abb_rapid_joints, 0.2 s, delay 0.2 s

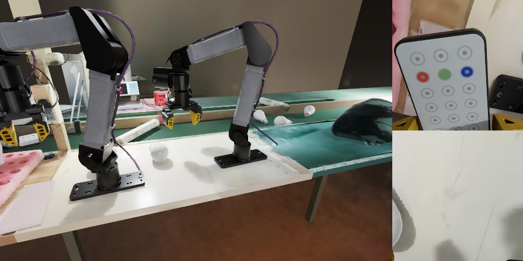R joints 55 81 63 -71 3 47, 143 -43 118, 6 -1 -100, 13 -99 2, 89. L joints 70 73 66 -83 0 55, 64 412 157, 0 0 -100, 26 -97 0, 44. Camera -526 150 366, 87 -33 -37, -35 -94 0
T_ROB_R: MoveAbsJ [54.5,80.8,63.2,-71.0,3.2,47.4], vmax, fine, tool0;
T_ROB_R: g_MoveTo 89.0;
T_ROB_L: MoveAbsJ [70.1,73.0,66.1,-83.1,-0.3,55.1], vmax, fine, tool0;
T_ROB_L: g_MoveTo 43.8;

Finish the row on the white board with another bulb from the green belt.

T_ROB_R: MoveAbsJ [41.8,72.3,56.6,-70.7,8.1,34.1], vmax, fine, tool0;
T_ROB_R: g_MoveTo 89.5;
T_ROB_L: g_MoveTo 39.6;
